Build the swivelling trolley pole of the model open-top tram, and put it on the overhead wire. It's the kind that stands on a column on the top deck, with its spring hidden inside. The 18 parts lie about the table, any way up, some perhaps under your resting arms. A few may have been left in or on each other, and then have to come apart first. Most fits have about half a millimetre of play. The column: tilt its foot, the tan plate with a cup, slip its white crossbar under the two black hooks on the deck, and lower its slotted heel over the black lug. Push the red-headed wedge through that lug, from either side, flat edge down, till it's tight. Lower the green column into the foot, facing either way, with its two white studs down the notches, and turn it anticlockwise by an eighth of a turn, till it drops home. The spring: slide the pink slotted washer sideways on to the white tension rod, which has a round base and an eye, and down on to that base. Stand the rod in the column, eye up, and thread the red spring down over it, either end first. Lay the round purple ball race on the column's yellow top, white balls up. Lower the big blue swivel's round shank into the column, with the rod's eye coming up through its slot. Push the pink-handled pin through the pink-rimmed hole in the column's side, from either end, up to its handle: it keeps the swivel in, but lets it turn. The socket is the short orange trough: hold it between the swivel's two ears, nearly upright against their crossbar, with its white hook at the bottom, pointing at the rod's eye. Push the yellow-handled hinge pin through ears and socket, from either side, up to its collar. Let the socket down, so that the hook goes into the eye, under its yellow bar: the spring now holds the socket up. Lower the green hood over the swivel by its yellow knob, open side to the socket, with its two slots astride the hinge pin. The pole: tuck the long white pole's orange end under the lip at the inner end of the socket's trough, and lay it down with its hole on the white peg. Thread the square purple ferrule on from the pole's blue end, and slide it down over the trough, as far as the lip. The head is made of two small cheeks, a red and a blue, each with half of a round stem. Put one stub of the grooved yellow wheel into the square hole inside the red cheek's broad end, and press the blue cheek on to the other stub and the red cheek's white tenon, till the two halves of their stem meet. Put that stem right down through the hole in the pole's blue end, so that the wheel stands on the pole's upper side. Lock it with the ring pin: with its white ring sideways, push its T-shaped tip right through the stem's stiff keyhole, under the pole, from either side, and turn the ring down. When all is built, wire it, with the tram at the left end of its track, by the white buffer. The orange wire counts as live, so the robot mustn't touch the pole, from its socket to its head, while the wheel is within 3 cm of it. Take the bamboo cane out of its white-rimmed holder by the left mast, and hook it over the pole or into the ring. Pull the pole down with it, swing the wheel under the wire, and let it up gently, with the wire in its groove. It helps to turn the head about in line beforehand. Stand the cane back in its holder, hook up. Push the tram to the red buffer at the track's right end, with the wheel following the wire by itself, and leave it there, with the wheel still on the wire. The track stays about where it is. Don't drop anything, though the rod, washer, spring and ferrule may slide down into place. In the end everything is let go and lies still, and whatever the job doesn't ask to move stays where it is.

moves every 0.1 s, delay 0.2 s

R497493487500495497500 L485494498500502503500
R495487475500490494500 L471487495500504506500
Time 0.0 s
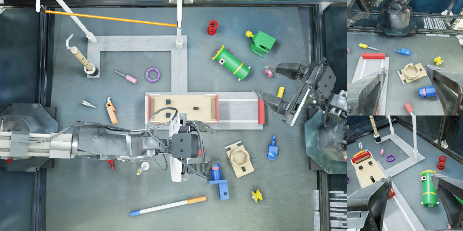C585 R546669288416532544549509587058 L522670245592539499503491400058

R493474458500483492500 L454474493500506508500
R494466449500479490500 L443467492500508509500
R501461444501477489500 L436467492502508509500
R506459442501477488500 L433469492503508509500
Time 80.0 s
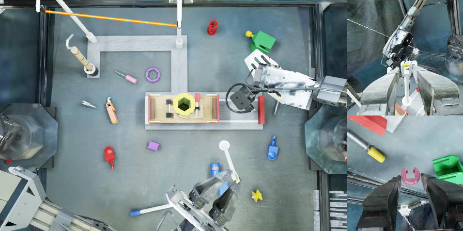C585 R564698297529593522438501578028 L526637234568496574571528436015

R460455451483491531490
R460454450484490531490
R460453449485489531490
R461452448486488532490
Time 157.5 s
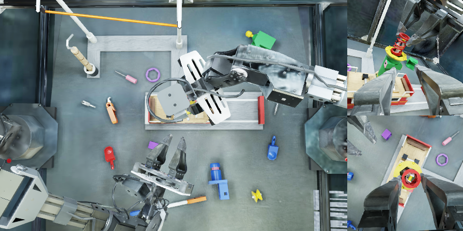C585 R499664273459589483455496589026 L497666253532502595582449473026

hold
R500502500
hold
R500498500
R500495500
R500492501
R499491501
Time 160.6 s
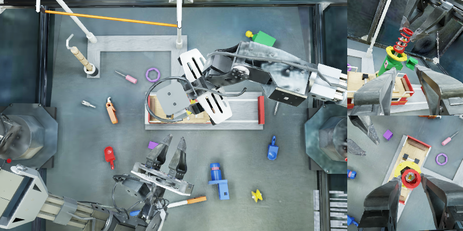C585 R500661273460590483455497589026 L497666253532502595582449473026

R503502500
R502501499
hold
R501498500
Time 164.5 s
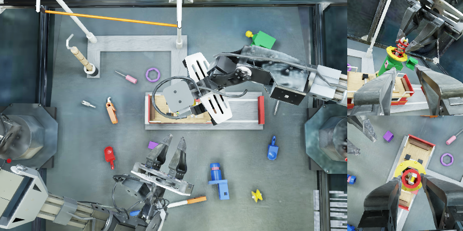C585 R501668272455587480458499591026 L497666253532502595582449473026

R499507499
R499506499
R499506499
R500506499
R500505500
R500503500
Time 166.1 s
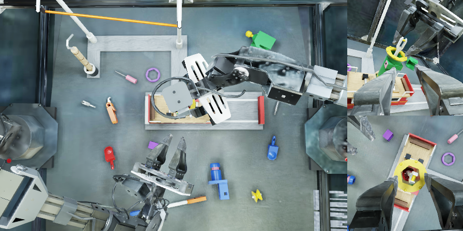C585 R501670272456588480458500591038 L497666253532502595582449473026

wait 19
R502494501 L489510510495496504506
R504487502 L479517520492492508506
R505478503 L465526534486487512511
R505468506 L457531545483484514508
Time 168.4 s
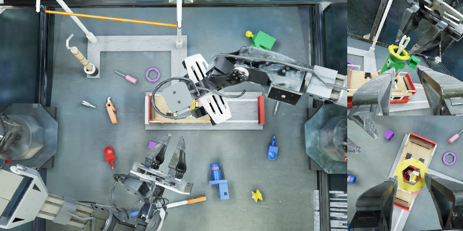C585 R501670272457588479458501591038 L496668254530505595584451476030

R506460507502501504500 L453534550480481514511
R507457506503501505500 L452535551479480513507
R522454495505500510500 L453536551477480512510
R536454483507499514500 L455537551474480511507
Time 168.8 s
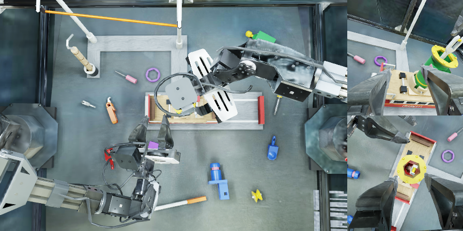C585 R504663273458588479457501590038 L482679268510528596593462502043

R549460472507497515500 L468537549468482508509
R553469465505495513500 L481536546463483505506
R555476460504493511500 L504530537459491500500
R555479458503492512500 L524522530458497494500
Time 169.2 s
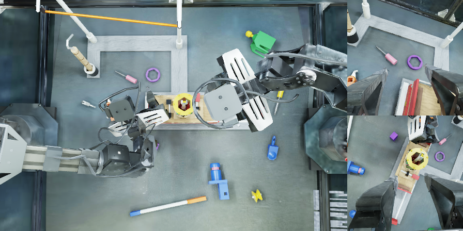C585 R516648268446583484457489589038 L469692286484558580593481532055

R555481458503492514500 L533517521458505491500
R555483459503492515500 L532515515459509490500
R555484460503491517500 L521521510472507493500
R554486460502490519500 L511524508484503495500
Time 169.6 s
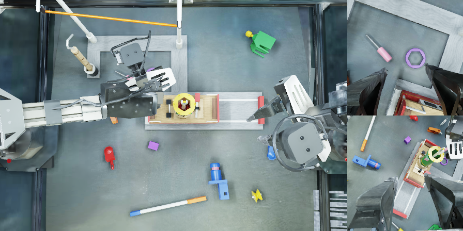C585 R536640254435574482452477585038 L475700296485590541593499537056

R548489465500490518500 L506517501493501497500
R541492470499491516500 L505509499497500498500
R523497483499495509500 L502504499
R508501491499497503500 L501504500
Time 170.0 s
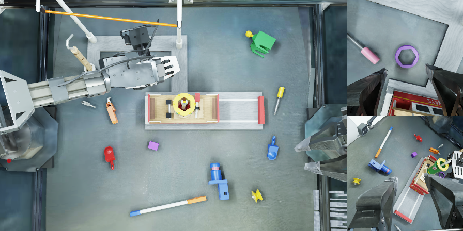C585 R555633241421557476449463578038 L478706298491597523595501532056

R499503497 L501503500
R496503499 L501503500
R496504500 L500502500
R496504501
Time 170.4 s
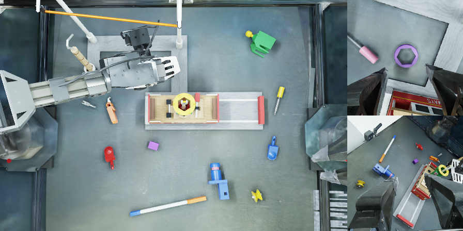C585 R560632237419551473449459576038 L478706298492597523595501532056

R497505500
R497503501
R498502500
hold
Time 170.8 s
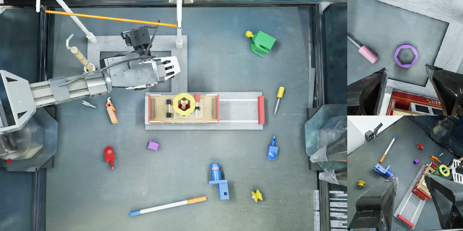C585 R559633237419552472449460576038 L478707298492597522595501532056

hold
hold
hold
L500505502
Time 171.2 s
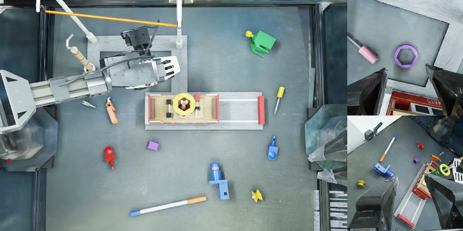C585 R559633237419553473449461576038 L478707298492597522595501533056

L500510504499501500500
L499514505
L498514504499502500500
L498510502
L498510500
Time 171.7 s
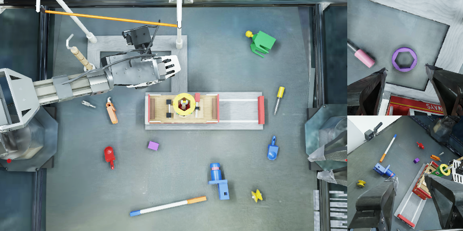C585 R559633237419553473449461576038 L479710300493597522595500532056

L497510501
L497509501
L497509501
L498509501
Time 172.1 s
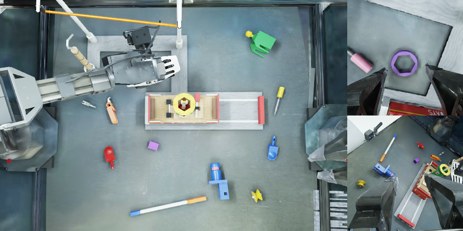C585 R559633237419553473449461576038 L479712300493597521595500531056

L497510501
L497507501
L497504501
L497502500
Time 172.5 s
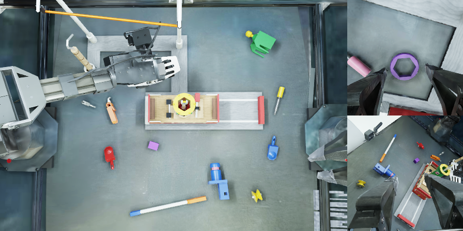C585 R559633237419553473449461576038 L479715301493597521595500531056

L497502500
L497502500
L498501500
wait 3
L499501500500500501460
L499501500500500501460
L500500500500500500460
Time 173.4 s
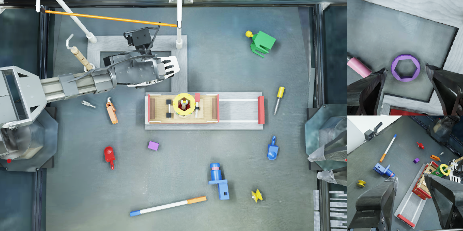C585 R559633237419553473449461576038 L478716301493597521595500531051

L500500500500500500460
L500500500500500500460
hold
hold
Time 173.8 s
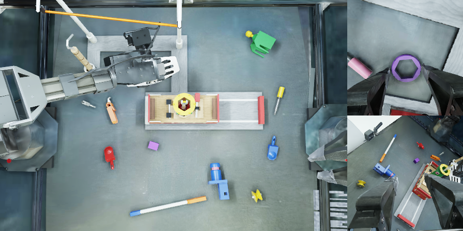C585 R559633237419553473449461576038 L478716301492597521595501531045

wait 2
L500493500
L500487500
L501477500
L504467501
L503463501507511502490
L500462502514521508490
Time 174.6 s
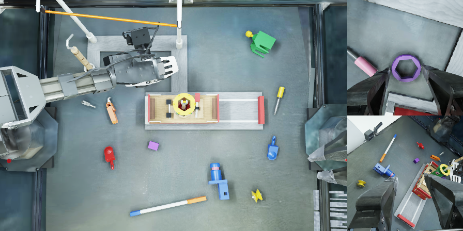C585 R559633237419553473449461576038 L476713300490597521595504531045

L496463498519528514490
L492464495520530518490
L486463494521529521490
L482464494521527523490
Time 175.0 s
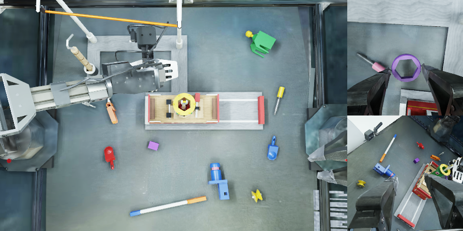C585 R559633237419553473449461576038 L474703301484591538599514509045

L483463491523525524490
L486462487524524524490
R490501502497501495500 L495458480526524522490
R480503504495502490500 L503454475528524520490
